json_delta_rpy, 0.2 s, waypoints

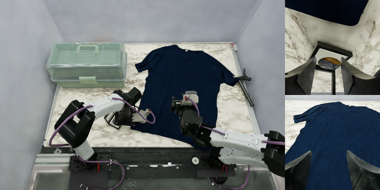R 262 -139 180, 100 2 -8, 2 -100 0, 64. L 208 166 24, -1 1 -100, -100 5 1, 41. Camera -155 38 961, 49 0 -87, -1 -100 -1

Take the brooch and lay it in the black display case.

{"right": {"rotation": {"roll": -0.1, "pitch": 0.1, "yaw": 0.0}, "grip": 0.70}, "left": {"grip": 0.59}}
